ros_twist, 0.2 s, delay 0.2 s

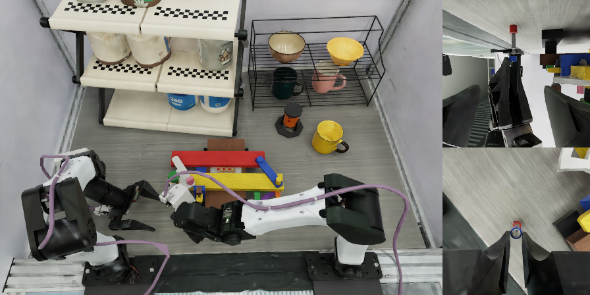R 105 118 73, 42 56 -71, 79 -61 -1, 13. L 132 212 98, -17 -68 -71, 97 -25 1, 80. Camera -193 21 953, 53 0 -85, -2 -100 -1

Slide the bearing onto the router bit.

right_twist: {linear: {x: 0.001, y: 0.000, z: -0.009}, angular: {x: 0.00, y: 0.00, z: 0.00}}
right_gripper: {position: 0.000}
left_twist: {linear: {x: 0.000, y: 0.000, z: 0.000}, angular: {x: 0.00, y: 0.00, z: 0.00}}
left_gripper: {position: 0.080}
